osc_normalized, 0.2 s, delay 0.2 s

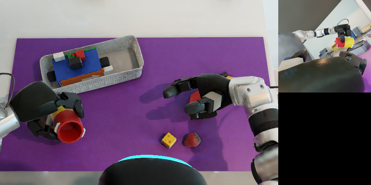R 285 -42 139, -39 85 34, 61 52 -60, 70, tips -33 40 137, -36 122 128, -56 41 57. L 220 186 114, -24 -51 -82, 70 -68 22, 54, tips 7 52 133, 7 116 137, 44 42 57. Camera 13 6 855, 37 4 -93, 8 -100 -1

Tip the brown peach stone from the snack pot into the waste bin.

[0.000, 0.000, 0.000, 0.000, 0.000, 0.000, -0.61, 0.000, 0.000, 0.000, 0.000, 0.000, 0.000, 0.000, 0.000, 0.000, 0.039, 0.015, 0.009, -0.105, 0.144, -0.013, 0.78, 0.000, 0.000, 0.000, 0.000, 0.000, 0.000, 0.000, 0.000, 0.000]
